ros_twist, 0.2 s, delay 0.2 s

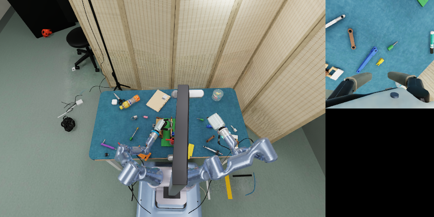R 367 -304 270, 33 -4 -94, 80 55 25, 27, tips -6 72 133, -4 122 140, -12 86 85, -30 86 81, -49 91 78. L 422 -16 101, 0 -95 -31, 99 -3 10, 30, tips -8 70 134, -6 123 142, 5 86 85, 23 87 81, 41 93 78. Camera -154 43 1403, 49 1 -87, -1 -100 -1

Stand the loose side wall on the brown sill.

right_twist: {linear: {x: 0.000, y: 0.000, z: 0.000}, angular: {x: 0.00, y: 0.00, z: 0.00}}
right_gripper: {position: 0.030}
right_thumb: {thumb_x: 0.000, thumb_y: 0.000, thumb_z: 0.000}
right_index: {index_x: 0.000, index_y: 0.000, index_z: 0.000}
right_middle: {middle_x: 0.000, middle_y: 0.000, middle_z: 0.000}
right_ring: {ring_x: 0.000, ring_y: 0.000, ring_z: 0.000}
right_little: {little_x: 0.000, little_y: 0.000, little_z: 0.000}
left_twist: {linear: {x: 0.019, y: -0.005, z: 0.003}, angular: {x: 0.00, y: 0.01, z: 0.01}}
left_gripper: {position: 0.000}
left_thumb: {thumb_x: 0.000, thumb_y: 0.000, thumb_z: 0.000}
left_index: {index_x: 0.000, index_y: 0.000, index_z: 0.000}
left_middle: {middle_x: 0.000, middle_y: 0.000, middle_z: 0.000}
left_ring: {ring_x: 0.000, ring_y: 0.000, ring_z: 0.000}
left_little: {little_x: 0.000, little_y: 0.000, little_z: 0.000}
